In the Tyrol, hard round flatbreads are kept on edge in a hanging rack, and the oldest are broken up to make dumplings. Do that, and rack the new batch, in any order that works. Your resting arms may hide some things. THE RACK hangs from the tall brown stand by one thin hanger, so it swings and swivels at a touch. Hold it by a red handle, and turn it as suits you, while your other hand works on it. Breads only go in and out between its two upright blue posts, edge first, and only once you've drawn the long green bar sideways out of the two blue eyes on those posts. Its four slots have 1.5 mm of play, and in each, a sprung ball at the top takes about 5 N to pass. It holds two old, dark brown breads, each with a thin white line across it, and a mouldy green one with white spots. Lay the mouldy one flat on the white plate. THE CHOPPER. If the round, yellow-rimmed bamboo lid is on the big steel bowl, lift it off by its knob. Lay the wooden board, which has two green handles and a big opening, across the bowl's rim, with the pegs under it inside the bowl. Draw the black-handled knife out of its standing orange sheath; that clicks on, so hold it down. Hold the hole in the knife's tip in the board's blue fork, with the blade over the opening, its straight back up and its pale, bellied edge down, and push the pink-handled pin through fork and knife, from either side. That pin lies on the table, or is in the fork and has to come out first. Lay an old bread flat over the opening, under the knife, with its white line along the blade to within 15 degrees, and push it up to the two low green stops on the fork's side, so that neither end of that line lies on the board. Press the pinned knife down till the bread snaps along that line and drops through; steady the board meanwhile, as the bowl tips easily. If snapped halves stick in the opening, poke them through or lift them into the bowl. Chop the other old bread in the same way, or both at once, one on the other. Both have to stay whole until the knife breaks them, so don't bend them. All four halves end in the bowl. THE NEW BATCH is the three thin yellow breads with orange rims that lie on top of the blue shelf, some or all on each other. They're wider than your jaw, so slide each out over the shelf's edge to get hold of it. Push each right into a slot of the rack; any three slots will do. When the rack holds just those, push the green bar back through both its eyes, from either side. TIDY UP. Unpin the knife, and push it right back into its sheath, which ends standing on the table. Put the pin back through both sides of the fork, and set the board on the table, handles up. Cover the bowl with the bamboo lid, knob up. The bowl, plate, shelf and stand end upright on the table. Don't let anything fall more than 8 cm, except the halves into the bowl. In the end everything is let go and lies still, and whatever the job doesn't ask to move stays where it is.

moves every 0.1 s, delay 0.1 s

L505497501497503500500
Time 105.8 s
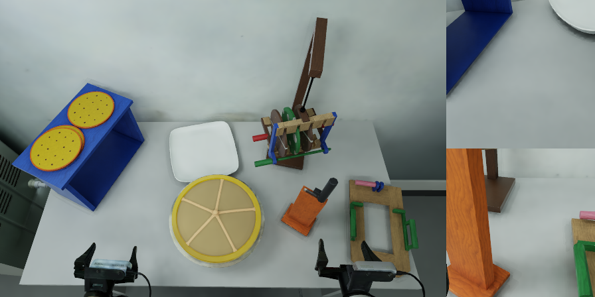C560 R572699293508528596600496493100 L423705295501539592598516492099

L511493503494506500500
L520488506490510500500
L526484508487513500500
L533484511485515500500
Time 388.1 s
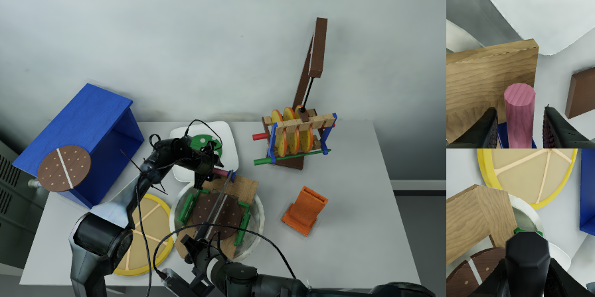C560 R476684289452573549441432544020 L494707350549586513534467588027

hold
L500498501
L500498501
L500498501
L500498501
L500498501
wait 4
L500499500500500500473
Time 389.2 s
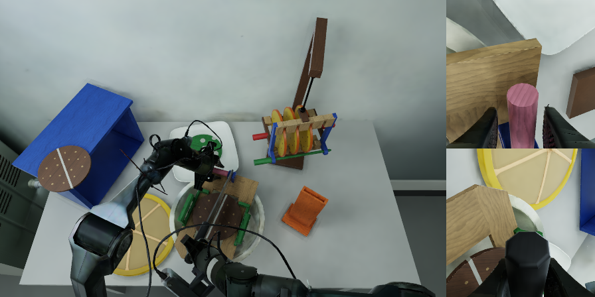C560 R476684289452573549441432544020 L494707350549586513534467588027

L500499500500500500473
L500500500499500501485
L500500500499500501485
L500500500499500500485
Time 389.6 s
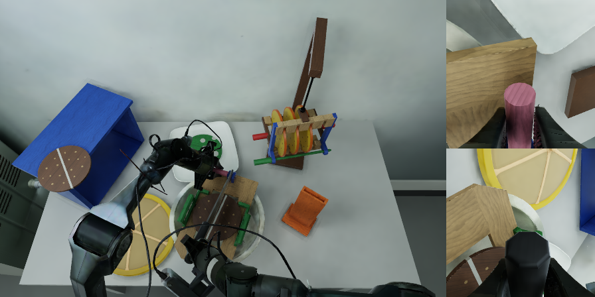C560 R476684289452573549441432544020 L494706350549586514534466588015

L500499500500500502490
L500498500501500504490
L500497501502499505490
L501497501503499506490
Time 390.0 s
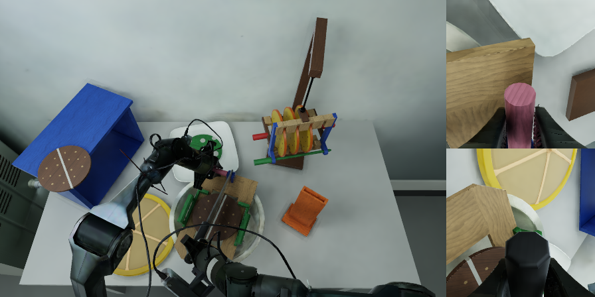C560 R476684289452573549441432544020 L494706350546588515535467588015

L501498501502500504490
L501498501
L497498502
L494499503
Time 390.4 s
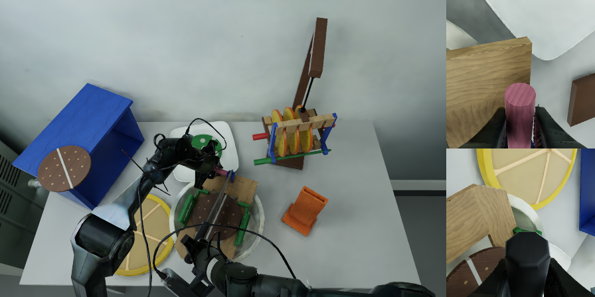C560 R476684289452573549441432544020 L494706350543589516536467587015

L492499504
L491499504
L492499503
L492499503
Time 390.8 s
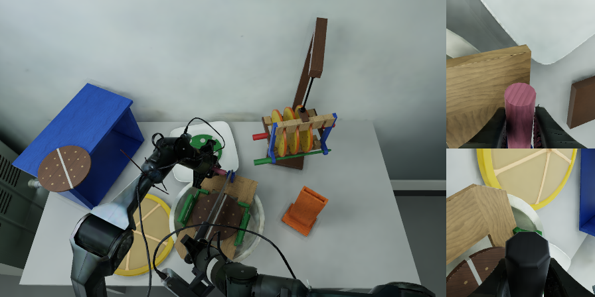C560 R476684289452573549441432544020 L492706351543589516536467587015

L491499503
L492499503
L494499502
L496499501
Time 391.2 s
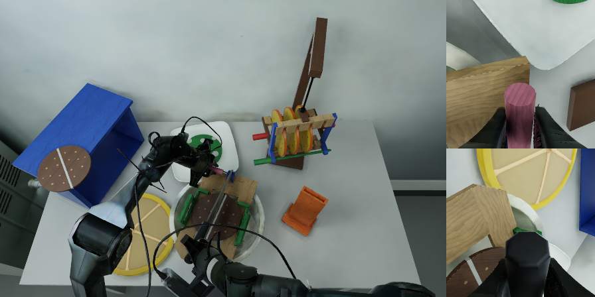C560 R476684289452573549441432544020 L490706352543589516536467587015

L498499501
L498499501
L498499501
L498499501
hold
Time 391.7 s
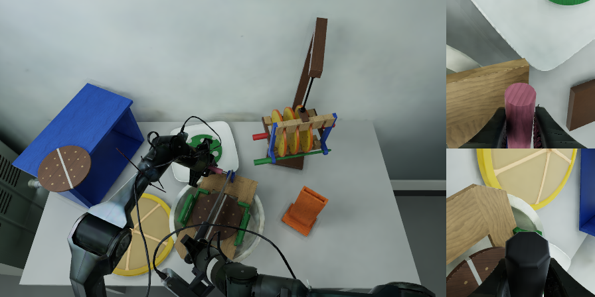C560 R476684289452573549441432544020 L490706352543589516537467587015

hold
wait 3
R500503500
R499505500
R498508500
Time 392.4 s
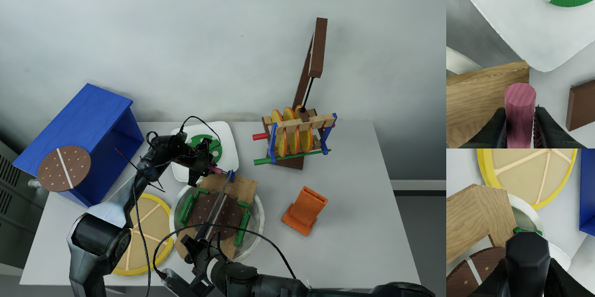C560 R476684289452573549441432544020 L489705352543589516536467587015

R498509499
R498509499
R498509499
R497506499
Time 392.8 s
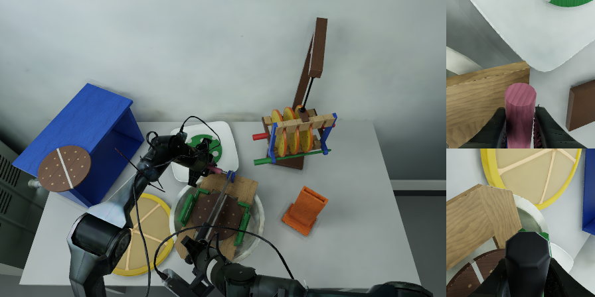C560 R476687289453573549441432544020 L489705352543589516536467587015

R498503499
R498501499
R498500499
R498500499
